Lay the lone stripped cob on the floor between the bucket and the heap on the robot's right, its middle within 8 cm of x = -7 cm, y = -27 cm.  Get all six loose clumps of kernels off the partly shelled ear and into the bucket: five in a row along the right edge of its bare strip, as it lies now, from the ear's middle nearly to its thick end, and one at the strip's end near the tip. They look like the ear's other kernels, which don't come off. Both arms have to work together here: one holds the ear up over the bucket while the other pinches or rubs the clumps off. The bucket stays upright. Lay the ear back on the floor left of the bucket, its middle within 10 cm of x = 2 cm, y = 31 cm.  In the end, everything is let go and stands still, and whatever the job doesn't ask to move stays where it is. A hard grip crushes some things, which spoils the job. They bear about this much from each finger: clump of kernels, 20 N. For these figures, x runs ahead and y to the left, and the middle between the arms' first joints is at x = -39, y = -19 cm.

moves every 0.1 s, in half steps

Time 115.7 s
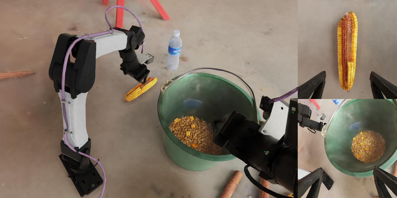C552 R542593299484566573583549474076 L486658401520597516572496431068

L502496510
L499504501
L497506500
L497506497
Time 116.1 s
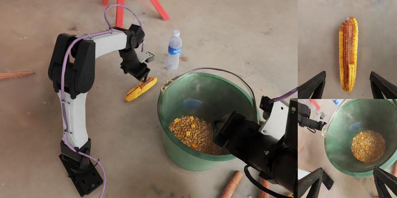C552 R542593299484566573583549474076 L486657402521596518572497431068

L497506497
L497506497
L497506497
L497506497
L498506496
L498506496
L498506496
L498506496
L498506496
L497506497
L499504499
hold
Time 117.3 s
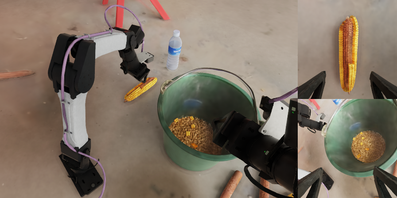C552 R542593299484566573583549474076 L486658402521596517572497431068

hold
hold
hold
hold
